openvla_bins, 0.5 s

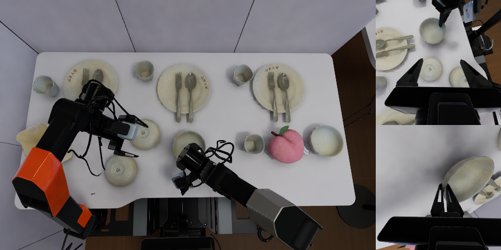R 30 126 810, -19 -4 98, -47 -87 -13, 6. L -147 49 714, 66 35 66, -26 94 -23, 93. Camera 850, 2 -23 -97

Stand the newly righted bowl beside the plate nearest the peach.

152 109 107 122 134 141 0 128 128 128 128 128 128 255
